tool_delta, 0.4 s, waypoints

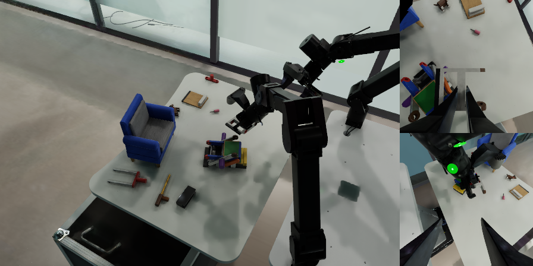R 293 836 905, -66 65 -38, -50 1 87, 74. L 147 918 860, -31 88 35, 74 -1 67, 14. Camera 1024, 0 75 66, 100 0 0

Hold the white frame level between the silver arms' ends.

R500500500 L522526560492504514486
